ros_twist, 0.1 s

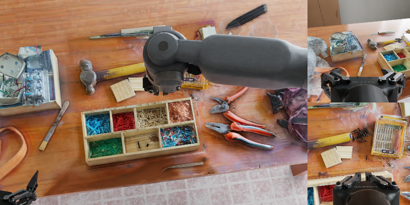R 475 -22 74, 13 0 -99, -10 -99 -1, 12. L 304 335 159, 79 -22 -57, -26 -96 1, 102. Camera 107 45 986, 35 -5 -93, -13 -99 0

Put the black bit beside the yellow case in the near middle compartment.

right_twist: {linear: {x: 0.084, y: -0.039, z: -0.108}, angular: {x: -0.04, y: -0.02, z: 0.06}}
right_gripper: {position: 0.012}
left_twist: {linear: {x: 0.000, y: 0.000, z: 0.000}, angular: {x: 0.00, y: 0.00, z: 0.00}}
left_gripper: {position: 0.102}
